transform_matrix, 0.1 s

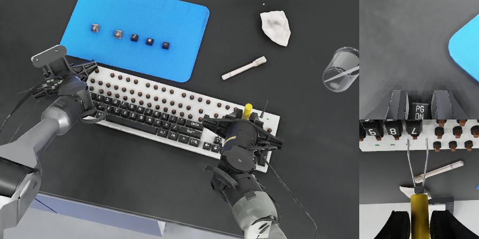R 482 -100 119, 77 -7 -63, 8 100 -1, 14. L 548 356 15, 55 52 -65, 68 -74 -2, 16. Camera 114 -38 990, 36 8 -93, 21 -98 0
right matrix: -0.630 0.084 0.772 0.482 0.044 0.996 -0.073 -0.100 -0.776 -0.011 -0.631 0.119; gripper: 0.014
left matrix: 0.492 0.676 0.549 0.548 0.427 -0.737 0.525 0.356 0.759 -0.024 -0.650 0.015; gripper: 0.016

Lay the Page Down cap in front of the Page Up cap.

right matrix: -0.630 0.085 0.772 0.482 0.044 0.996 -0.073 -0.100 -0.775 -0.012 -0.632 0.119; gripper: 0.000
left matrix: 0.553 0.563 0.614 0.566 0.328 -0.825 0.461 0.351 0.766 -0.054 -0.641 0.048; gripper: 0.000
